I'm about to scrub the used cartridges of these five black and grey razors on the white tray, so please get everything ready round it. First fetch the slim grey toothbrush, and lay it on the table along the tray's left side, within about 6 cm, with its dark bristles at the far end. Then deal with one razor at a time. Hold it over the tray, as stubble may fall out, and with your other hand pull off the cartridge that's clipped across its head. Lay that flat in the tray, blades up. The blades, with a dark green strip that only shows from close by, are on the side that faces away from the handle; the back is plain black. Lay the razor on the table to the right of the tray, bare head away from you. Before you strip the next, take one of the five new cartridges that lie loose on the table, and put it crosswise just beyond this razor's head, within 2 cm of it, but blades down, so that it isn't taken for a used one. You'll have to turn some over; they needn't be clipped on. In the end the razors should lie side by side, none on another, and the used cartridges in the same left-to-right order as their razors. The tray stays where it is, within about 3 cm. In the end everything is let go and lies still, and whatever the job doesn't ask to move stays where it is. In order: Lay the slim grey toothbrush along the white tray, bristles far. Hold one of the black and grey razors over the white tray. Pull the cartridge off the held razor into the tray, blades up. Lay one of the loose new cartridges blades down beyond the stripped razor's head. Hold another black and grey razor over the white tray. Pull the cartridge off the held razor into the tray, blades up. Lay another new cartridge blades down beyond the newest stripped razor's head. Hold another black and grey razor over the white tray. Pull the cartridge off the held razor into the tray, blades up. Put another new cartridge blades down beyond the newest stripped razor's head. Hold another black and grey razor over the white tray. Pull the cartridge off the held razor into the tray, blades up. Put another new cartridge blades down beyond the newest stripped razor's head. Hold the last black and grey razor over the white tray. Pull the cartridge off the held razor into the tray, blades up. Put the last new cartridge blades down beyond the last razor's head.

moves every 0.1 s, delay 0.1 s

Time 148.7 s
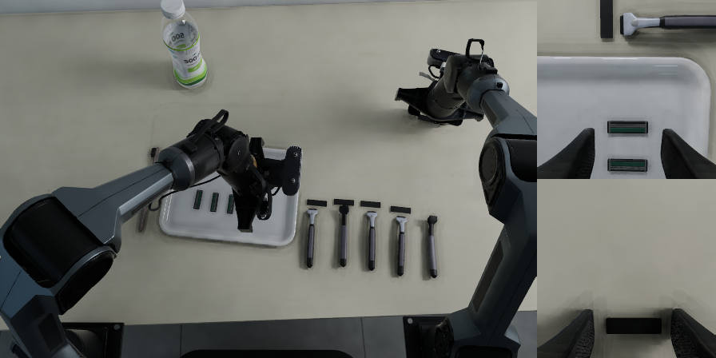C569 R582715364506598520595501470055 L496703316526597498488501401048

hold
hold
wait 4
R500501500501500500460
R500501500501500500460
R500502499500500500460
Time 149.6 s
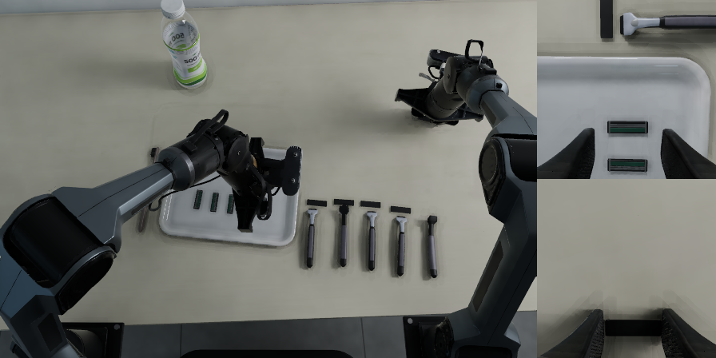C569 R582715365506598521596501470039 L496703316526597498488501401048

R500501497499500500464
R500501497499500500464
R500501497499500500464
R500498497
R500494497
R499483493
R499473489
R497465474499498500490
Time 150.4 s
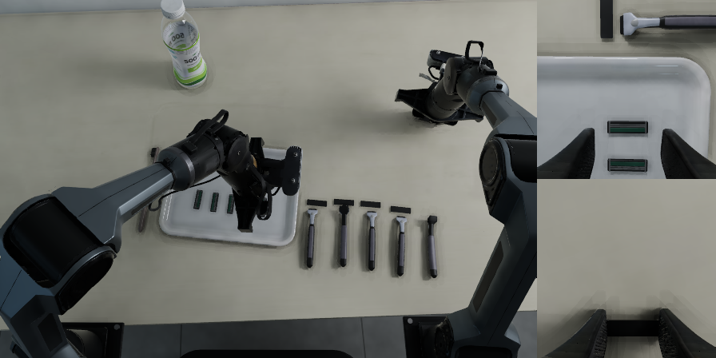C569 R582715363506598521596501470037 L496703316526597498488501401048

R495460463501496500490
R493465446502493500490
R492471435502492500490
R491477430503491500490
R491480430504491500490
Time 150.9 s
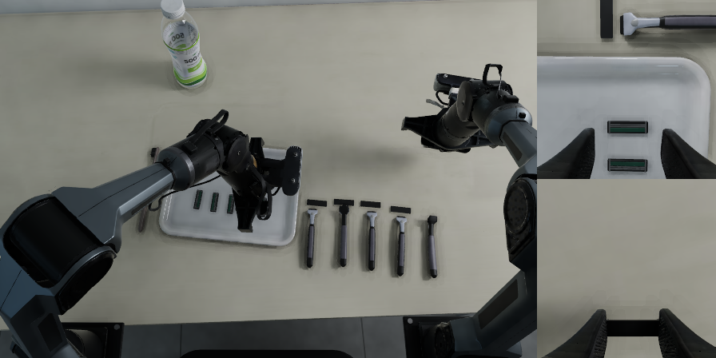C569 R580705341505598517597499477037 L496703316526597498488501401048

R491484435505491500490
R491487439505492500490
R493490457504494500490
R495491472504495500490
R497492490504497500490
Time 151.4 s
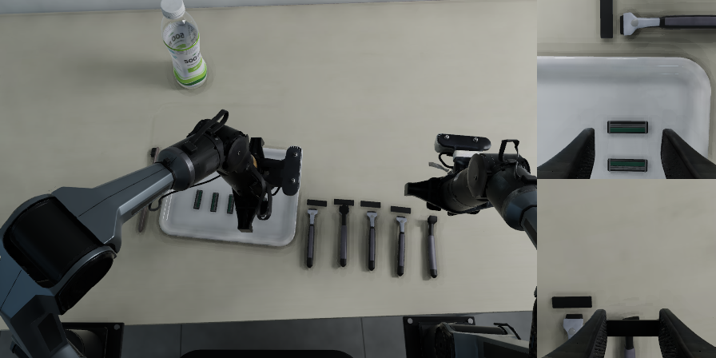C569 R576701313503598517599499487037 L496703316526597498488501401048

R498492499504498500490
R499492505504499501490
R499492507504500501490
R499493507504500500490
R499493507504500500490
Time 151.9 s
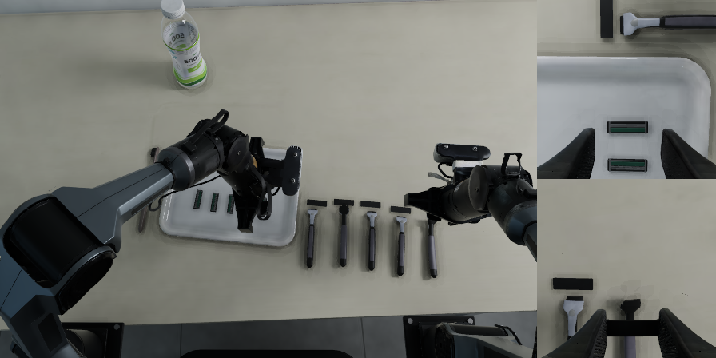C569 R576701310502598518599500489037 L496703316526597498488501401048

R500493506503500500490
R500495505
R500496504
R500498503
hold
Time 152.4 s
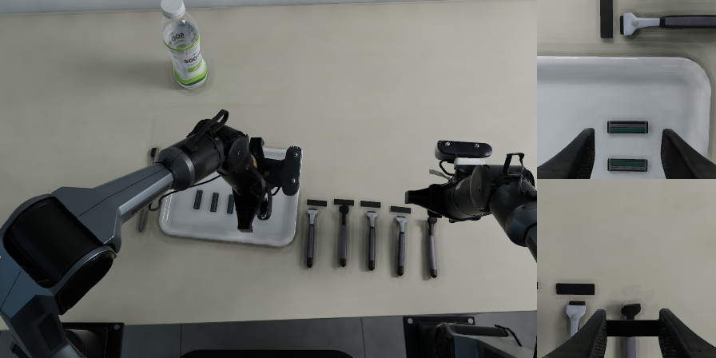C569 R576700311502598521599500489037 L496703316526597498488501401048

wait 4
R500503500
R501506502
R501514505
R502522507
R502529507
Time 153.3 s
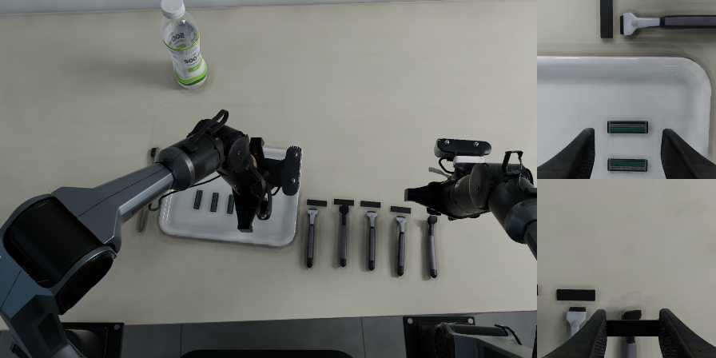C569 R576701313502598521599500489037 L496703316526597498488501401048

R502533504
R502533501
R502530499
R502523498
R502517496
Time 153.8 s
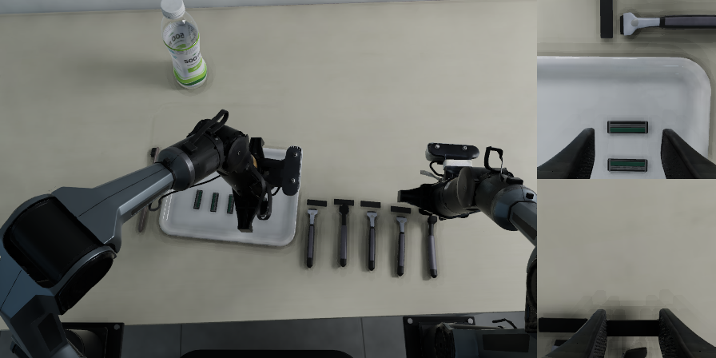C569 R576712316502598522599500490037 L496703316526597498488501401048

R502511496
R502508495
R501506495
R501506494
R501506494
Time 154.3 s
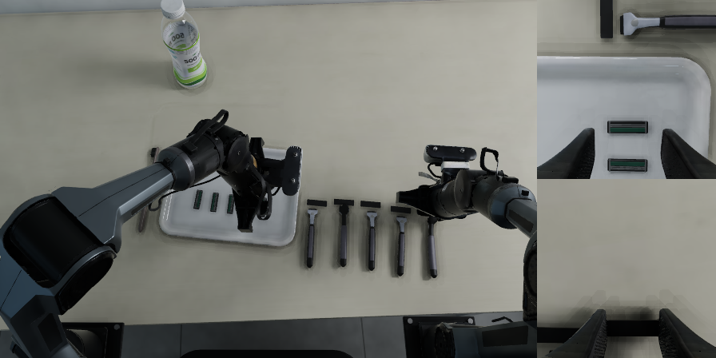C569 R576714316502597522599500490037 L496703316526597498488501401048

R501506494
R501505495
R501503497
hold
hold
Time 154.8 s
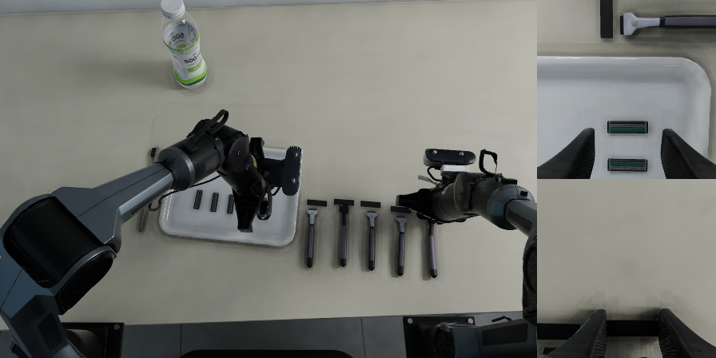C569 R576715315502598521599500490037 L496703316526597498488501401048

hold
R500500500500500500514
R500499500500500500509
R500498500500500500507 L496496497
R500496500 L492493494
R500489500 L483485485
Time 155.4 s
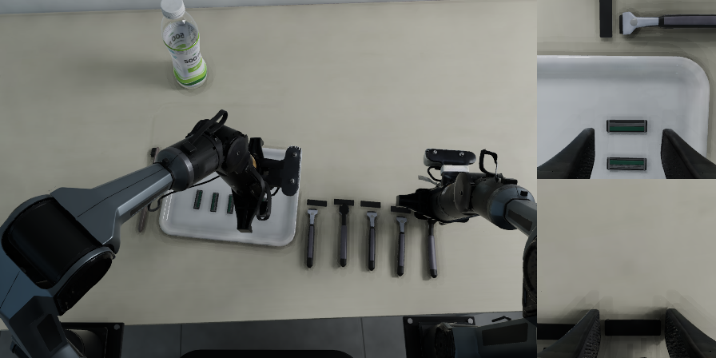C569 R576715315502598521599500490046 L495702316526597498488501401048

R500482499 L475479477
R500469494 L465473468
R499460490 L459470463
R498455480 L459472464
R498454473 L462476466
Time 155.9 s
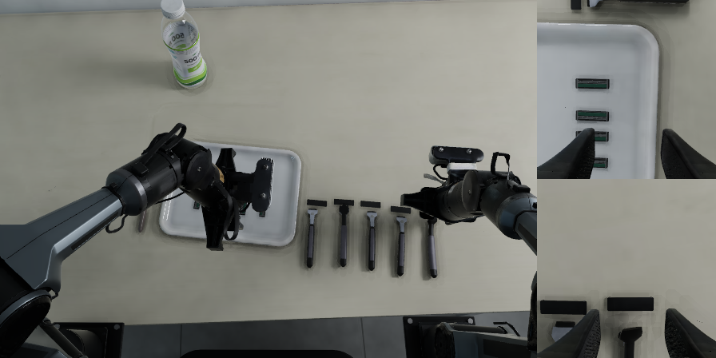C569 R576706312502598521599500490046 L483691306527596499490502401048

R498463474 L472484474
R498472478 L480490481499501502500
R498484488 L489496490
R499491494 L494499495
R499494499 L497500498
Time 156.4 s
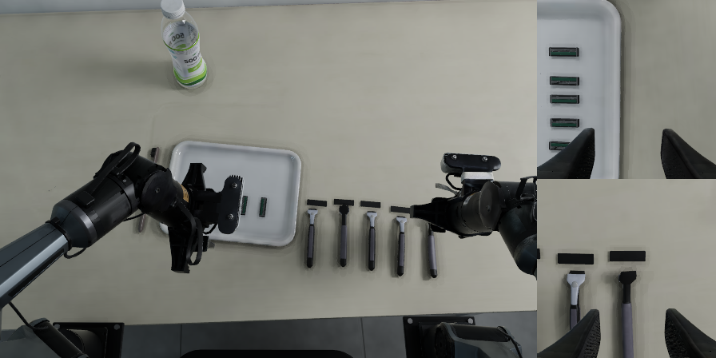C569 R576695304502598520599500490046 L474685297526597499489502401048

R499495500 L499501498
R499495500 L499501498
R499495500 L499501499
R499496501
R500497501
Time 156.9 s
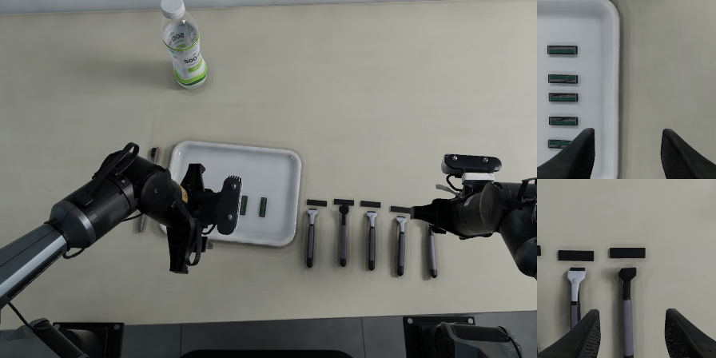C569 R575695303502598520599500490046 L473685297526597499489501401048

R500498501
hold
hold
hold
hold
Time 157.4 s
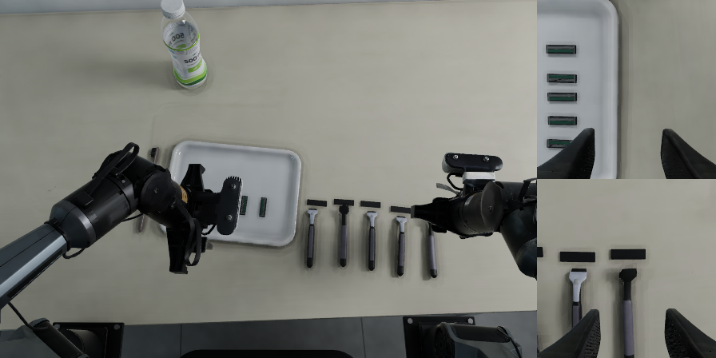C569 R575694303502598521599500490046 L473685297525597498488501401048

hold
hold
hold
hold
hold
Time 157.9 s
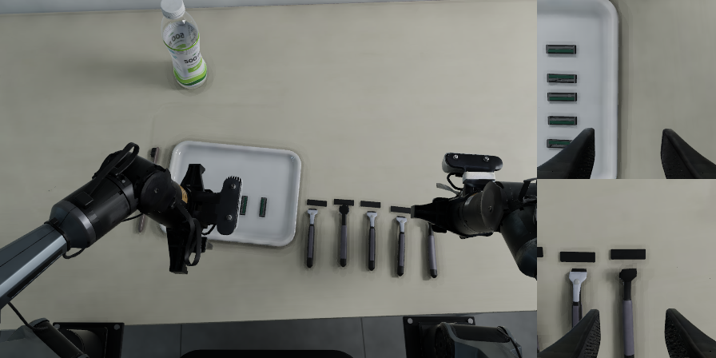C569 R575694303502598521599500490046 L473685297525597498488501401048

hold
hold
hold
hold
hold
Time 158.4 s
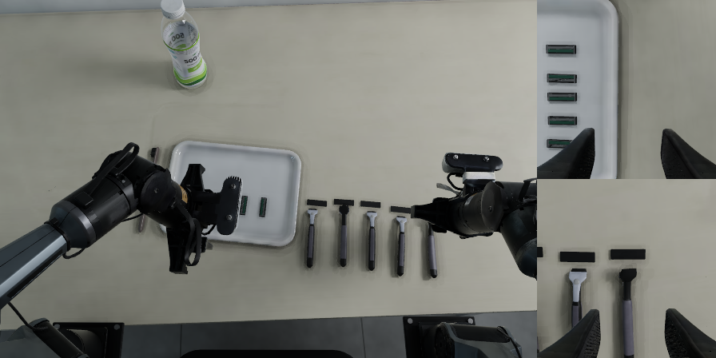C569 R575694303502598521599500490046 L473685297525597498488501401048

done
